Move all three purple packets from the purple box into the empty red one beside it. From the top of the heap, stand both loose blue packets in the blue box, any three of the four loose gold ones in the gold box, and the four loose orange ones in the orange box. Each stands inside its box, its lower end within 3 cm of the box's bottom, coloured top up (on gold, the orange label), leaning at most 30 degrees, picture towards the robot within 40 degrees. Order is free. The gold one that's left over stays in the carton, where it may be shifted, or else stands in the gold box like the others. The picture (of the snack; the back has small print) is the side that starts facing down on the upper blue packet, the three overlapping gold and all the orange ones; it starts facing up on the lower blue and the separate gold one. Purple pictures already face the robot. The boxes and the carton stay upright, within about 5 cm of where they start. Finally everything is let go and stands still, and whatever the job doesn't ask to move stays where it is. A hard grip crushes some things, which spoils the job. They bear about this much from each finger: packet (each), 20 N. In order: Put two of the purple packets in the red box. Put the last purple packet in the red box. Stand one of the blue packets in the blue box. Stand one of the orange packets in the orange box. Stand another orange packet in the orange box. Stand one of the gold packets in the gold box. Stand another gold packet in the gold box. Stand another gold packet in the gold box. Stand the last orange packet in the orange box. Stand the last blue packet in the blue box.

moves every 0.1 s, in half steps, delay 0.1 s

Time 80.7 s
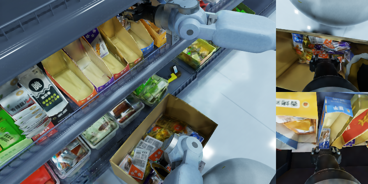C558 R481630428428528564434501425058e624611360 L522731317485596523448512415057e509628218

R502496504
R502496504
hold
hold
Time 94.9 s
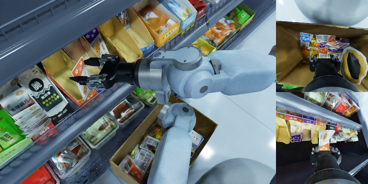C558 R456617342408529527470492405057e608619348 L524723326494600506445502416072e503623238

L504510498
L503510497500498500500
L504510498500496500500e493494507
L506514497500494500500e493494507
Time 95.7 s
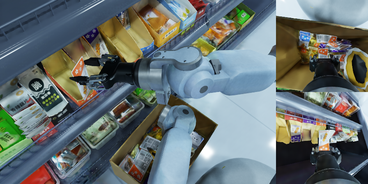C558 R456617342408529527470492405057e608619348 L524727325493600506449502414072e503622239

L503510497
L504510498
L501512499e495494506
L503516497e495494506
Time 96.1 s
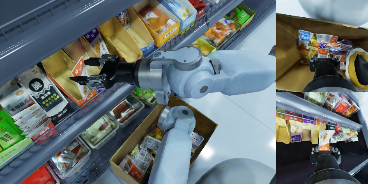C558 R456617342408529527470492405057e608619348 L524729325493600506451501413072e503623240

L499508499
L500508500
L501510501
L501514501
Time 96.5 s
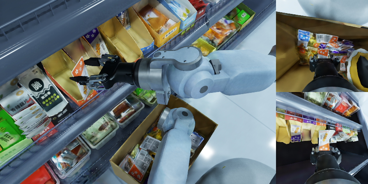C558 R456617342408529527470492405057e608619348 L524731325493600506451501413072e503622241

L503510500
L503510500
L503512500
L503514497
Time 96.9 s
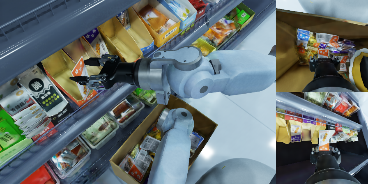C558 R456617342408529527470492405057e608619348 L524732326493600506451501413072e504623241

L503510497
L503510497
L500500500
hold
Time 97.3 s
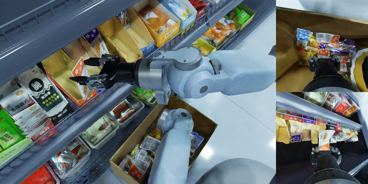C558 R456617342408529527470492405057e608619348 L524733326493600506451501413073e504623242

hold
hold
hold
L501498499
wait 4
R480500519490488505500 L500500500500500500494
R458500540481476509500 L500500500500500500494
R462506566488484508500 L500500500500500500488
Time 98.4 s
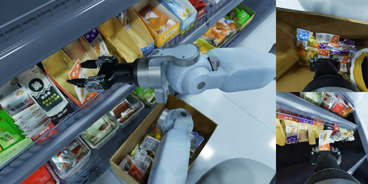C558 R453617341406528518478486404057e608618349 L524733326493600505451501413070e504623242

R471514552493492505500 L501500501500500500488
R479522526 L503500503501500501488
R484522526e492484515 L503502503503500500490
R491520522e495484514 L504502501501500499493
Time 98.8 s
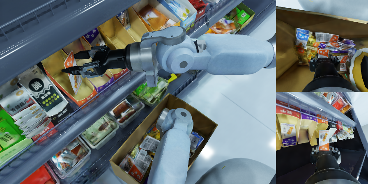C558 R447620350404526511484481403057e608614354 L523733326492600505451501413058e504623242

R495522520 L504502501501500499494
R494526522501500499500 L504502501500500500495
R491528519504500498500 L504502501500500500495
R470518527508506497500 L504502501500500500505
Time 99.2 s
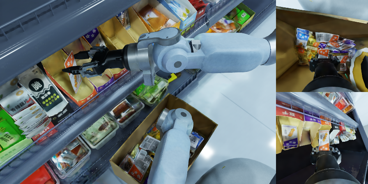C558 R446624354404527511484482403057e607612355 L523733326492600506451501413058e504623242

R452512532511512494500 L504502501
R448504534511516494500 L504502501e495494506
R458506535508518494500 L504502501e493494507
R470506524504512496500e460480499 L504502501
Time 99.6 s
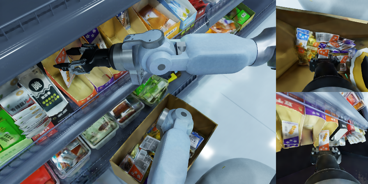C558 R437626360407529521474489404057e598610354 L523733326492600506451501413058e503622242

R477506519503510497500e468478503 L504502501
R481506524504512498500 L504502501
R482510514501510499500 L504502501
R489506506 L504502501
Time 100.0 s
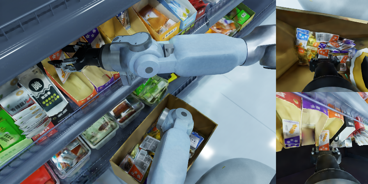C558 R433628364409531530466491406057e591608353 L523733326492600505451501413058e503622243

R492504509501504499500e488484508 L504502501
R492502512501506499500e486480509 L504502501
R491500510 L504502501
R490502508500504500500 L504502501
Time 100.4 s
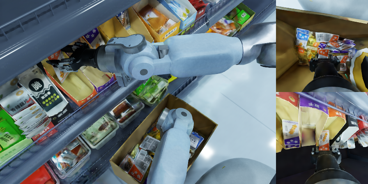C558 R431629366411532533463492407057e588606352 L523733326492600505451501413058e503622243

R490504508500506500500 L504502501
R490504505500506500500 L504502501
R493500505e489486506 L504502501
R497498503e496486510 L504502501
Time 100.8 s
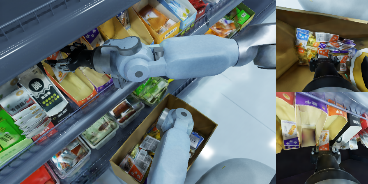C558 R430630367412532536460492409057e586605351 L523733326492600505451501413058e503622243

R500496503 L504502501
L504502501
L504502501
L504502501
L504502501
L504502501
L504502501
R500506500 L504502501
R500510500 L504502501
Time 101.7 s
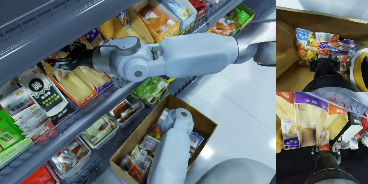C558 R429630368412532536460492409057e585604352 L523733326492600505451501413058e503622243

R500514500 L504502501
R500516497 L504502501
R500516497e496488507 L504502501
R498514496e496486510 L504502501
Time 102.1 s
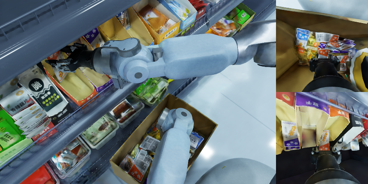C558 R429632368412532536459492409057e585604352 L523733326492600505451501413058e503622243

R500510503 L504502501
R500510506 L504502501
R500514503 L504502501
R500500500 L504502501
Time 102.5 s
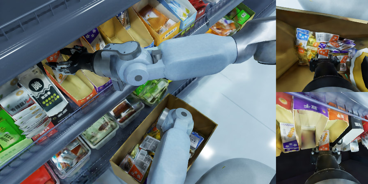C558 R429633368412531536460492409057e585602353 L523733326492600505451501413058e503622243

R500500500500500500500 L504502501
L504502501
L504502501
R500500500 L504502501
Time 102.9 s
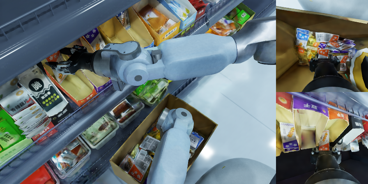C558 R429633368412531536460492409057e585602353 L523733326492600505451501413058e503622243

L504502501
L504502501
L504502501
L504502501
L504502501
L504502501
L504502501
L504502501
L504502501
R500498500500500500519 L504484501
R500498500500500500519 L506468500
R499490501500500500515 L503448503
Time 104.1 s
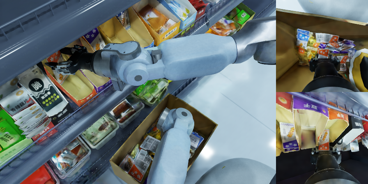C558 R429633367412531536460492409066e585602353 L524732325492600505450501413058e502621242

R496480504500500500505 L497436506
R495472506 L497422506503498497500
R495468506e494474516 L499412504
R525472490e518484527 L491402492511492485500
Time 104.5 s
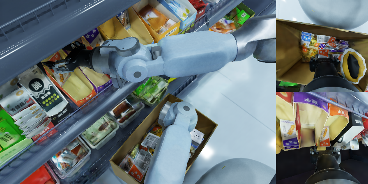C558 R429630368412531536460492409076e585601354 L524719324494600505451501413058e497618238

R554474476 L489396479518488471500e436454412
R581482452 L473396464520484464500e432442384
R595488437 L476394464521484459500
R601476440504492504500 L476392470521482457500
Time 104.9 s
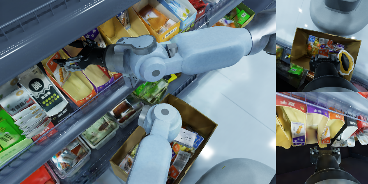C558 R441626365413531538458493409076e594600360 L522699319515598515462520410058e487610222

R600464450510488507500 L476398467518482457500
R600450467519478509500 L475398477518482457500
R599440471523468513500 L475398483515482457500
R603444472522462509500 L477400501508482456500
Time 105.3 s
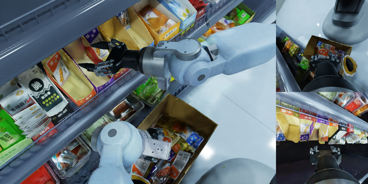C558 R461619359408523530469501405076e615599368 L519678313543585530483541410058e482599202

R603450464520458505500 L480402519504480455500e502492483
R603454456517454505500 L480412549500478462500e502512518
R605466453514452505500 L484420572497476465500
R605480450511452502500 L489416577500478465500
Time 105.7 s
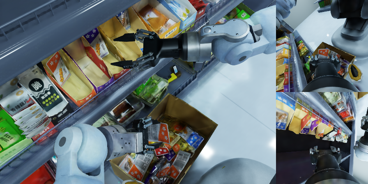C558 R482610352401517503499514401076e642586375 L517658318563567539510543410058e482597199

R605490447510452501500 L484412572503478464500
R602504447510452504500 L478408548510478463500
R601518449509456505500e570476477 L477402528516478458500
R594542453510464507500e554494476 L479446508510486477500
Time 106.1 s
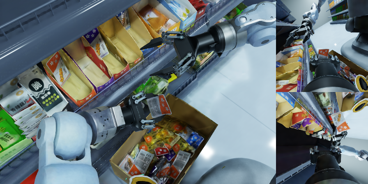C558 R504609340406515469534522408076e662574374 L516638331572545552535541416058e481599204

R587558458512472511500 L489492501503494494500
R574582470518488516500
R563600479525502520500
R536568484512504511500
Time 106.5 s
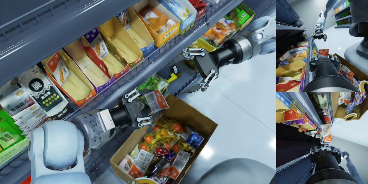C558 R520621333410510457544538419076e670574370 L514634331573539556541541419058e482599201

R512524492
R497496503
R497496500
hold
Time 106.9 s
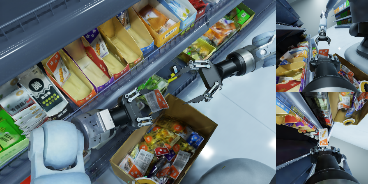C558 R523627331410510458542541419076e671576368 L514634331573539557541541419058e482599201

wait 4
R484502491504500498500
R467504483507498498500
R472498483506496500500
R477500487506498500500
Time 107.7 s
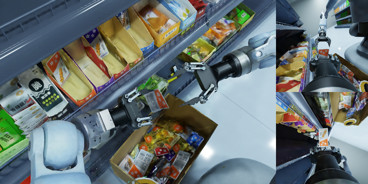C558 R519627329410511458542543420076e668578369 L514634331573539557541541419058e482599201

R478506491
R477502487503498500500
R484502494
R487502496
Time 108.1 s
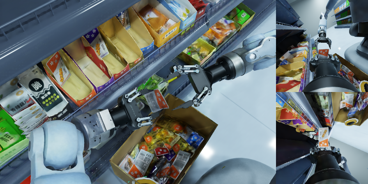C558 R515628327410512457543545422076e665581370 L514634331573539557541541419058e482599201

R488502495
R488502495
R488502495
R489502498
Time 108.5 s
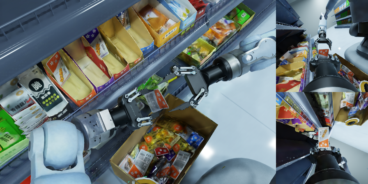C558 R513628326410512457544545422076e663582370 L514634331573539557541541419058e482599201

R488502495
R491502498
hold
hold
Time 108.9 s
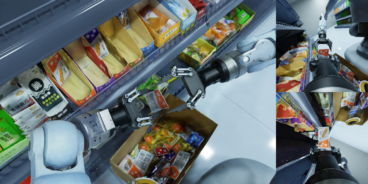C558 R511628325410512457544545422076e661583371 L514634331573539557541541419058e482599201

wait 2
R500500500503500500494
R500500500503500500494
R500498500500500500488
R500500500500500500488
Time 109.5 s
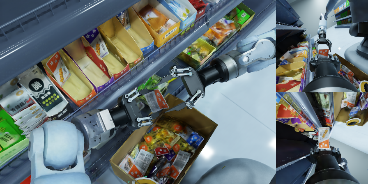C558 R511628325410513457543546422070e661583371 L514634331573539557541541419058e482599201

R500500500500500500488
R500500500500500500489
R500500500500500500492
R500500500500500500495
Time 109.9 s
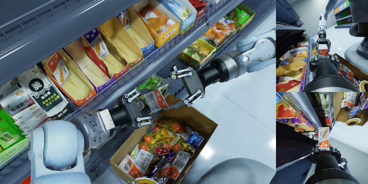C558 R511628325410513457543546422058e661583371 L514634331573539557541541419058e482599201

R500500500500500500495
R500500500500500500495
R500500500500500500505
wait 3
L500500500500500500514
L500500500500500500513
L500500500500500500510
